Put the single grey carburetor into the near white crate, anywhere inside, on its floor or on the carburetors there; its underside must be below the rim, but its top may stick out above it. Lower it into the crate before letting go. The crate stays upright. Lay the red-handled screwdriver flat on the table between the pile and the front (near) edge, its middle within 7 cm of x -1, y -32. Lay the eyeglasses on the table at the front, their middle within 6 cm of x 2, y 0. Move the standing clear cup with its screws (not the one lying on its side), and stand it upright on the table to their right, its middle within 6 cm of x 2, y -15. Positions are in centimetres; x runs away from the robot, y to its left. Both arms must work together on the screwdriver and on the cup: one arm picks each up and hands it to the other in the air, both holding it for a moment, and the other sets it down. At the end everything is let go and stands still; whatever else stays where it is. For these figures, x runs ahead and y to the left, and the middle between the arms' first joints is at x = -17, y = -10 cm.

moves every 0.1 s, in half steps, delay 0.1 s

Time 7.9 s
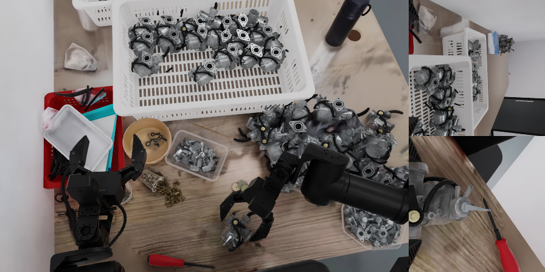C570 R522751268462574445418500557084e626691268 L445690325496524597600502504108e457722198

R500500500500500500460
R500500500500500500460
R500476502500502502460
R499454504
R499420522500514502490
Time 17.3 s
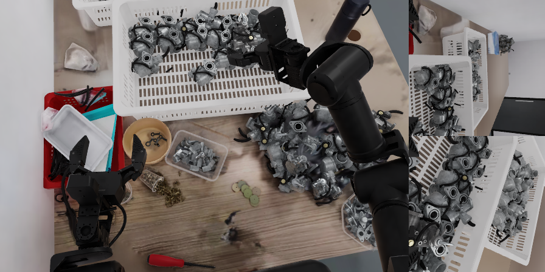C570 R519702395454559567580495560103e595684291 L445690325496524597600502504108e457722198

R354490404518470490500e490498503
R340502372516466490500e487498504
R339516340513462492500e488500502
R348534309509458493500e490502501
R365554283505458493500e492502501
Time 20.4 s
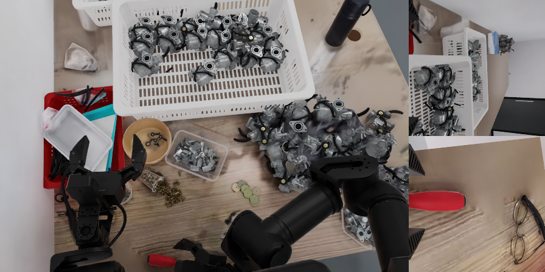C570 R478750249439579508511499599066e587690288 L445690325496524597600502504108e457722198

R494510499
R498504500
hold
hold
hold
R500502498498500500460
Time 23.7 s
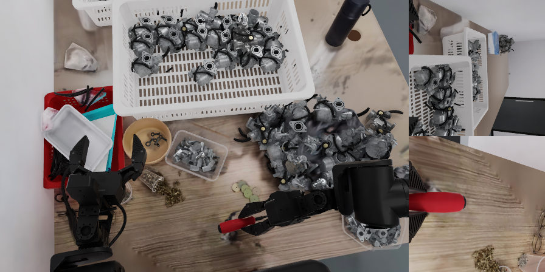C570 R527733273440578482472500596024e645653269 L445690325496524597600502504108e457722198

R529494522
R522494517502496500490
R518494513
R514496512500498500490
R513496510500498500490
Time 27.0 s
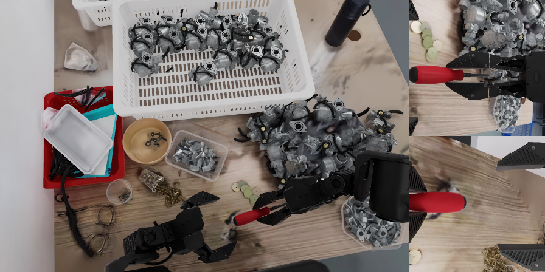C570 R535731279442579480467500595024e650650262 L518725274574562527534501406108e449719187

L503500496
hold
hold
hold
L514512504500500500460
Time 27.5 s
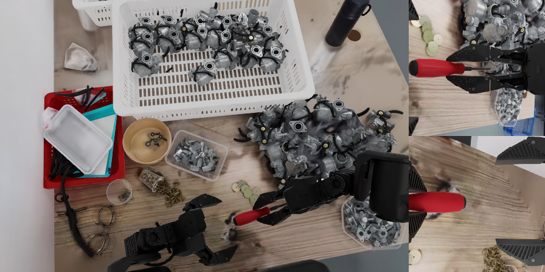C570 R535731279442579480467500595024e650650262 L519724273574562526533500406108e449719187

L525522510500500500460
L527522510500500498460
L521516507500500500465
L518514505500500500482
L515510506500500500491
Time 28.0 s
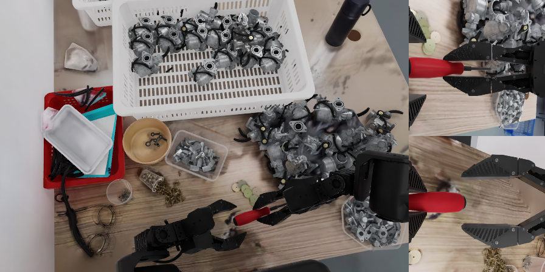C570 R535731279442579480467500595024e650650262 L524729275574562526533500406059e451720188

L513510506
L511508506
L511508506
L511508508e493500507
L507504505e489498507
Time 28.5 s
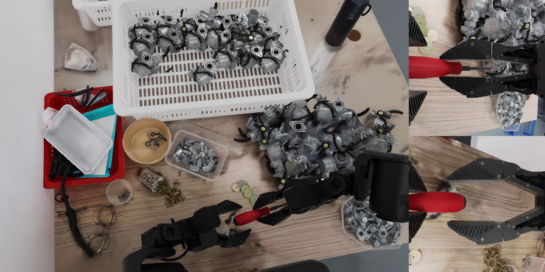C570 R535731279442579480467500595024e650650262 L527731276574562526533500406056e453720188

hold
hold
hold
hold
L500500500500500500460
L500500500500500500460
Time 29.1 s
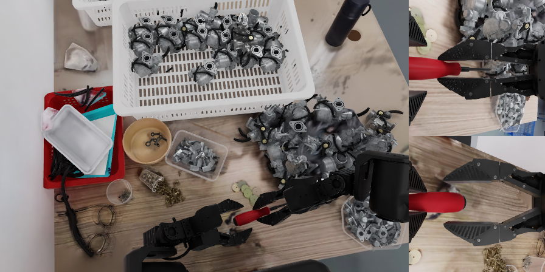C570 R535731279442579480467500595024e650650262 L527732277574562526533500406039e452720189

L500500500500500500460
L500500500500500500471
L500500500500500500477
L500500500500500500477
L500500500500500500477
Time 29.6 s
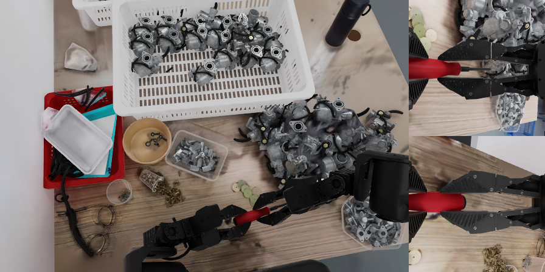C570 R535731279442579480467500595024e650650261 L527732277574562526533500406024e452720189

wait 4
R500500500500498500537
R500500500500498500537
R512484504500500500533
R523470509500500500516
R527454524500498502505
R527444536
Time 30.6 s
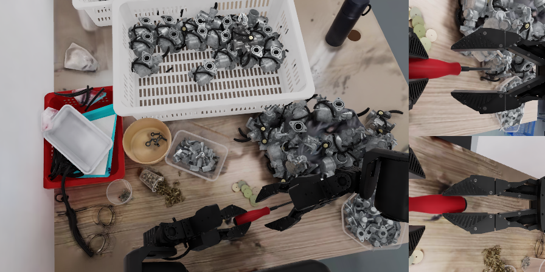C570 R539726279442578477465501594059e651649259 L527732277574562526533500406024e452720189

R520460533
R504466541501496504500 L513506496500504500490
R495462552499490506500 L525512492500506500490
R495470550501494504500 L521512491e492498503
R489474549499494504500 L532516486500508498490e493500505
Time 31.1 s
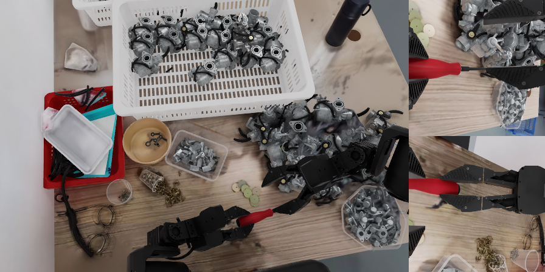C570 R540716290440576474461500592060e650647261 L531734275575562524530500405024e452720190

R482474554497490506500 L543524482500512500490
R482476558499492506500 L543524482500512500490
R482476558499492506500 L545522482500512500490
R479472562499490506500 L549524481500512500490
R482474556499492506500 L545520482500512500490
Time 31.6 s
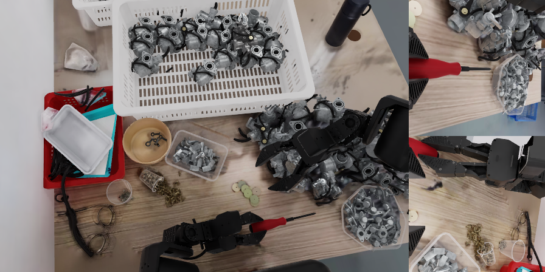C570 R536710302439573468454500589060e646648269 L541739271577562516521500402024e452721192

R490486531 L541524484500510500490
R499496510 L538526485500510500490
L536524485500508500490e498502514
L523514491e492500513
L513516492500504500490
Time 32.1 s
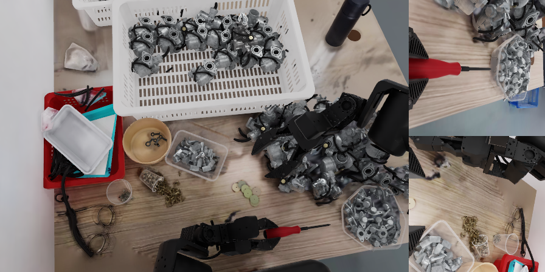C570 R534709306438572467453500588060e643648273 L550744268578562512514501401024e454721194

L511520493
L508520497500504500490
L509516495
L507514497
L509512495
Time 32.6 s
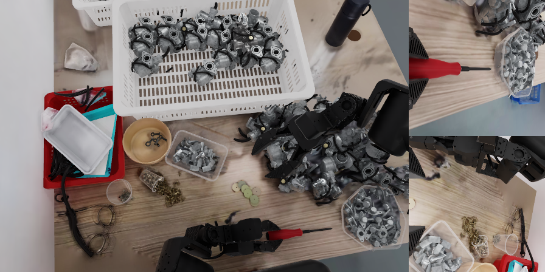C570 R534709306438572467452500588060e643648273 L551749267578562510512501401024e453721194

L509512495498502500490e493500509
L509510495e492500511
L502508500
L502504498
hold
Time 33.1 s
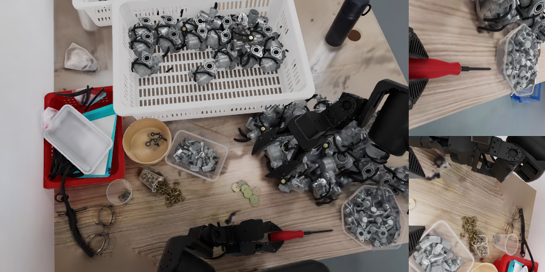C570 R534709306438572467452500588060e643648273 L553751266578562509511500401024e452721195

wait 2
L500500500500502500540
L500498500500502500540
L500500500500500500540
L500500498500500500539
L494478497500500500525
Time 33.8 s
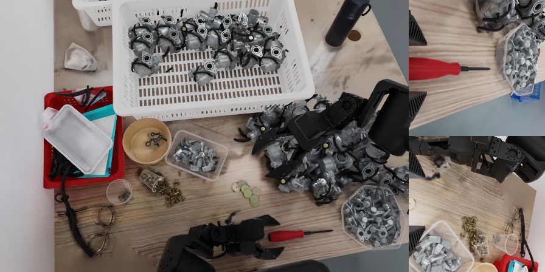C570 R534709306438572467452500588060e643648273 L553750266578562508511500401072e451721196

L486456498500500500516
L469420502502500498506
L455400504
L452404509e470494538
L456418508e472494540
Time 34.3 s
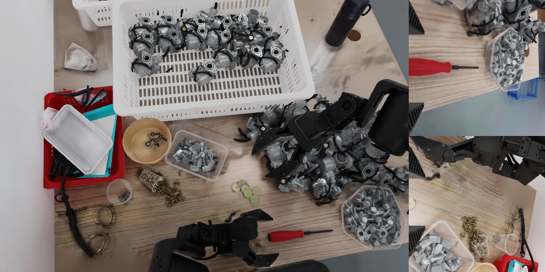C570 R534709306438572467452500588060e643648273 L545733266578562508511499401083e449721199

L475454507
L493480505
hold
hold
hold
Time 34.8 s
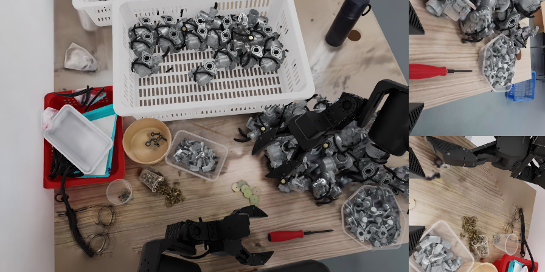C570 R534709306438572467452500588060e643648273 L542728266578562509511500401083e446720202

L498498502e500500500
L495498507498496498500e501500490
L487498518497488493500e503500476
L480498525495482489500e506500460
L469500534496476487500e505498448
L458502540496470485500e507494436
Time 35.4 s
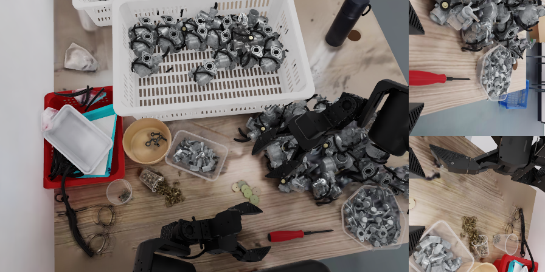C570 R534709306438572467452500588060e643648273 L537727272581556518524496403083e447719194

L443508544494464485500e508490426
L425514544492460485500e509486421
L407520543492456487500e508478414
L387528538491450491500e509470408
L368534530491448493500e508462404
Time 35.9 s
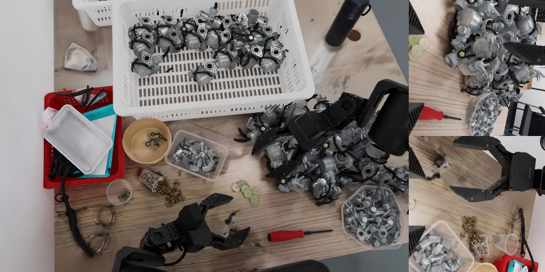C570 R534709306438572467452500588060e643648273 L519730282577548542553487416083e449715177

L352536517492446497500e508454404
L335540507492444503500e507446406
L328538490489446505500e507438410
L322532477491446509500e504432414
L319524464492448513500e505426420
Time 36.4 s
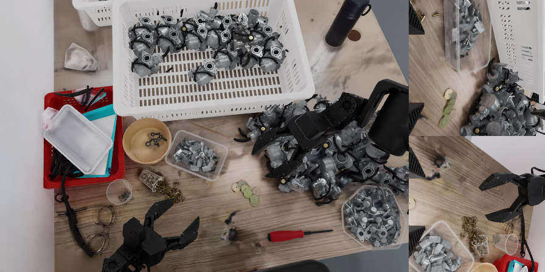C570 R534709306438572467452500588060e643648273 L475738282546552571588483455083e450700153

L325516453492452515500e504424428
L334506448492456517500e503424438
L346496446493462517500e501426448
L364488448495468518500e502432456
L384488451494472515500e501438466
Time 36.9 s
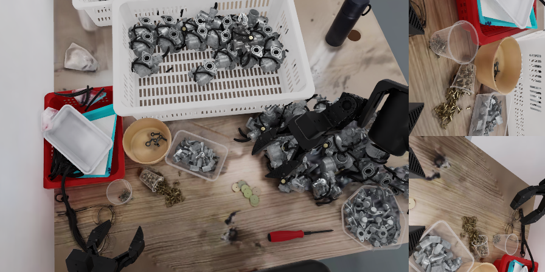C570 R534709306438572467452500588060e643648273 L441737272516559579599493486083e451685140

L405488458494478513500e502450474
L430486468496484512500e503462482
L458490480499490506500e502476488
L483496492e501488496
L494500497
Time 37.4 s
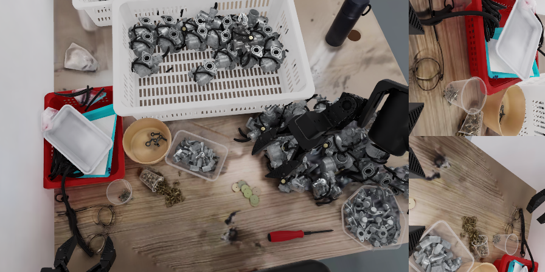C570 R534709306438572467452500588060e643648273 L426735266502561579600500498083e451676136

L496502497
L496502497
L496502499
L496502499
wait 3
L501522518
L505544537
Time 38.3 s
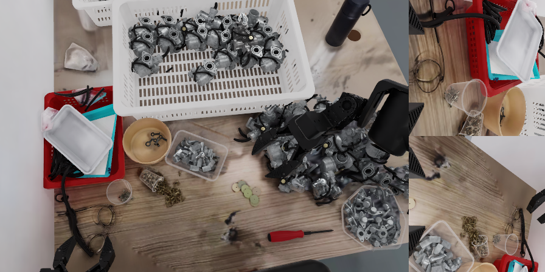C570 R534709306438572467452500588060e643648273 L425736267501562579600500499083e450677137

L510550544
L510536532
L505532519
L502532512
L503530510
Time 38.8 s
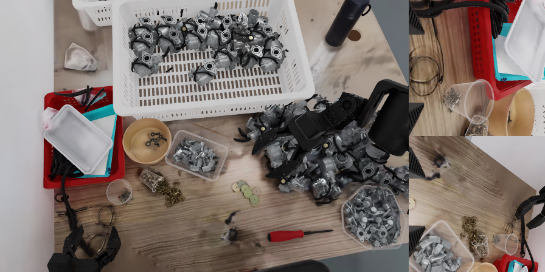C570 R534709306438572467452500588060e643648273 L427746273501562579600500498083e445685142

L503524508
L501518506
L499516506
L499514506
L501514504
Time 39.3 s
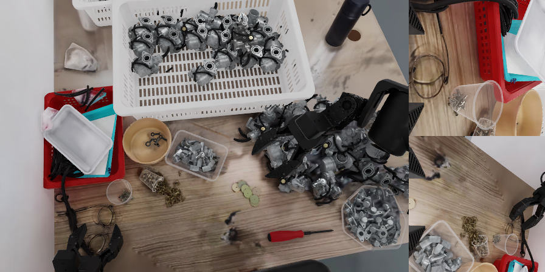C570 R534709306438572467452500588060e643648273 L427751275501562579600500498083e444687144

L501514504
L501512504
L499504504
L500500502
hold
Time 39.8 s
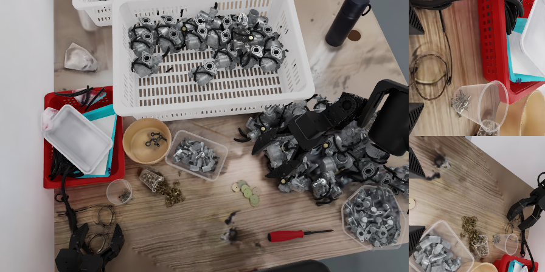C570 R534709306438572467452500588060e643648273 L427753276502562579600500498083e444688145

hold
L500500502500500502467
L500500502500500502467
L502500500500500500473
L501504496498500500486
L501504496498500500486
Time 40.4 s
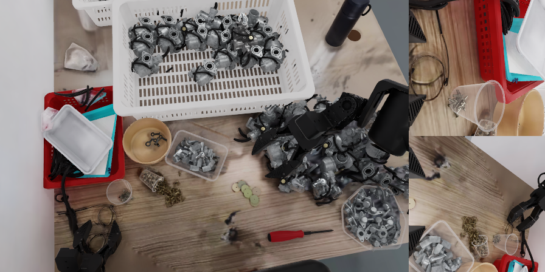C570 R534709306438572467452500588060e643648273 L427752276501561579600500498065e444687144

L501504496498500500486
L503482494
L505460491
L514422486
L523396483
L523398483
L518412484
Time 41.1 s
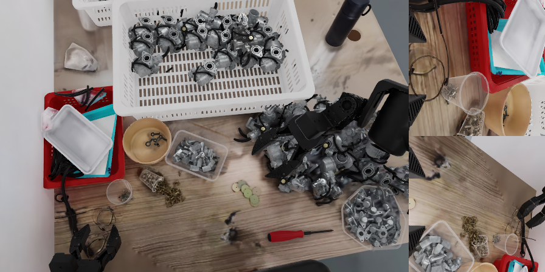C570 R534709306438572467452500588060e643648273 L431737271502563578600499498065e447682140

L511448492
L506478499e495482493
L504494503e490488497
L501494504
L499494504
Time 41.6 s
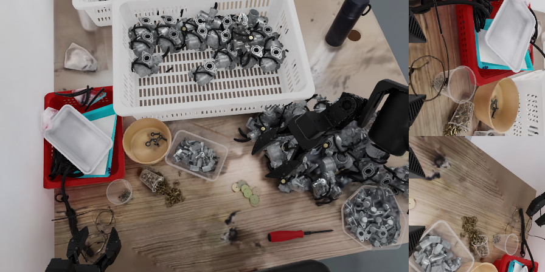C570 R534709306438572467452500588060e643648273 L432731270501562578600500498065e448677137

L500494502
L502496502
L502496502
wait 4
L504502501e500500500
L518510501500506500490e502502500
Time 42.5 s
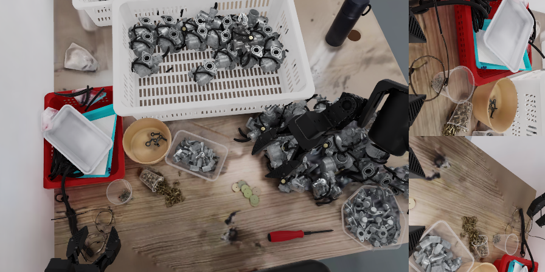C570 R534709306438572467452500588060e643648273 L432730270501562579600500498065e448678137

L543520498498512500490e506504501
L565530497498518498490e508506501
L587534496498524498490e510508499
L604538493498526498490e514508500
L617536486499530496490e516508500
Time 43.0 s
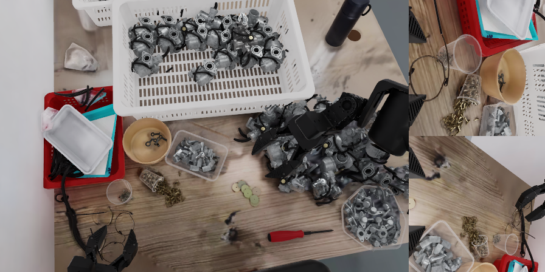C570 R534709306438572467452500588060e643648273 L448737270513563577598502482065e450679137

L632530482499534494490e516508500
L637526477499536496490e516506500
L637520471499536496490e518506499
L636510469501534496490e518504499
L626504467501532496490e516502498
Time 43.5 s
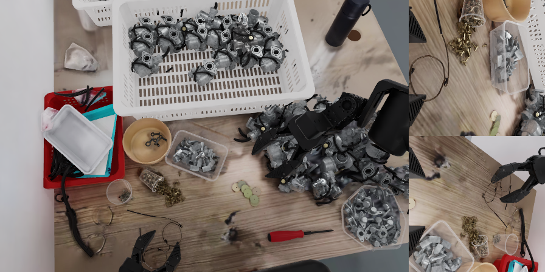C570 R534709306438572467452500588060e643648273 L480743264536563568588502452065e454680137

L614500468501530494490e514502498
L593496471501524494490e512502498
L570496476501518496490e510500499
L543498484500512498490e506500499
L519500493e502500500
